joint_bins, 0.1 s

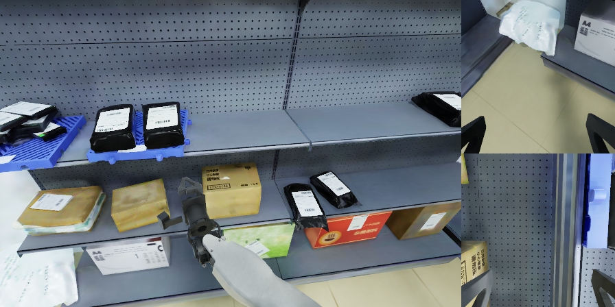R joints 1 -7 10 106 92 -32 16, 640 -248 -74, 94 -35 -1, 1 0 100, 89. L joints -6 8 0 -97 0 39 -1, 596 282 -299, 78 8 -62, -1 -99 -14, 90. Torso joints -267. Base. Head -44 37. Camera 176 7 451, 58 -55 -60, -69 -72 0

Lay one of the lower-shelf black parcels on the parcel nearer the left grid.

128 128 128 128 128 128 128 255 128 128 128 128 128 128 128 254 123 128 128 128 128 128
